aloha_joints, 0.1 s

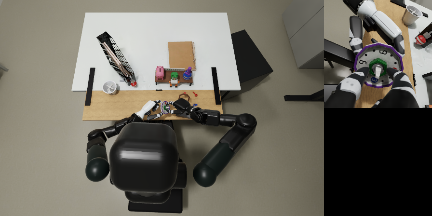R joints -68 -55 93 -27 25 23 -18, 372 -62 137, 7 77 -63, 94 17 31, 26, tips 7 49 211, 14 91 203, -3 55 138, -25 64 135, -47 75 136. L joints -31 27 -59 -8 3 9 23, 375 -46 119, -3 -100 5, 98 -2 18, 37, tips 7 47 189, 16 136 186, 25 88 133, 47 96 126, 69 107 120. Camera 31 -35 1120, 32 0 -95, 4 -100 1
[-0.544, 0.463, -1.031, -0.145, 0.052, 0.161, 0.395, 0.39, 0.007, 0.047, 0.189, 0.016, 0.136, 0.186, 0.025, 0.088, 0.133, 0.047, 0.096, 0.126, 0.069, 0.107, 0.120, -1.189, -0.958, 1.625, -0.473, 0.442, 0.408, -0.316, 0.27, 0.007, 0.049, 0.211, 0.014, 0.091, 0.203, -0.003, 0.055, 0.138, -0.025, 0.064, 0.135, -0.047, 0.075, 0.136]

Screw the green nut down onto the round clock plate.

[-0.530, 0.453, -1.038, -0.145, 0.090, 0.161, 0.430, 0.00, 0.007, 0.046, 0.188, 0.016, 0.136, 0.185, 0.025, 0.088, 0.133, 0.047, 0.096, 0.126, 0.069, 0.107, 0.120, -1.210, -0.939, 1.620, -0.535, 0.771, 0.524, -0.442, 0.00, 0.007, 0.048, 0.211, 0.014, 0.091, 0.203, -0.003, 0.055, 0.138, -0.025, 0.064, 0.135, -0.047, 0.075, 0.135]
